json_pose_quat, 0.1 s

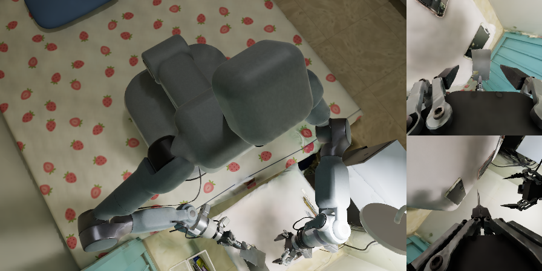R 408 -161 341, 85 44 -28, -5 60 80, 2. L 473 -63 382, 7 -61 -79, 51 -66 55, 92. Camera 124 -184 1516, -19 12 -98, 54 84 0
{"right": {"position": [0.408, -0.161, 0.341], "rotation": [0.448, 0.198, 0.774, 0.402], "gripper": 0.002}, "left": {"position": [0.473, -0.063, 0.382], "rotation": [0.319, 0.910, 0.260, -0.051], "gripper": 0.092}}

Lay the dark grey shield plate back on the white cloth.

{"right": {"position": [0.418, -0.133, 0.348], "rotation": [0.456, 0.193, 0.769, 0.403], "gripper": 0.000}, "left": {"position": [0.473, -0.075, 0.365], "rotation": [0.319, 0.910, 0.259, -0.052]}}
